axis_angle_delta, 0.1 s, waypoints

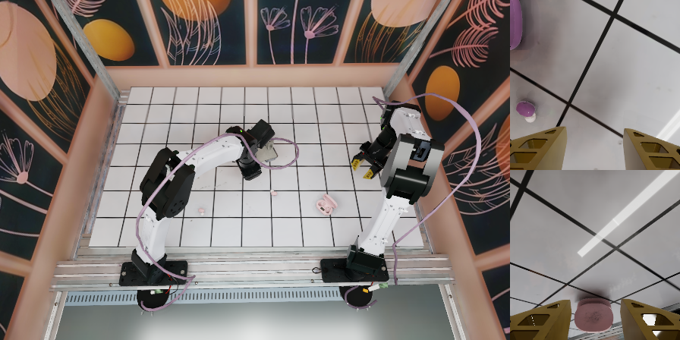R 304 -366 82, -26 30 -92, -76 -65 0, 34. L 341 13 62, 24 -4 -97, -88 -43 -20, 36. Camera -164 1 953, 48 -1 -88, -2 -100 0

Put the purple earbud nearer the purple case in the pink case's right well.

right position: -0.2 0.1 0.2; rotation: 0.73 0.67 0.11 0.9; gripper: 1.5
left position: 5.4 2.1 0.9; rotation: 0.68 -0.57 -0.46 4.4; gripper: 3.6
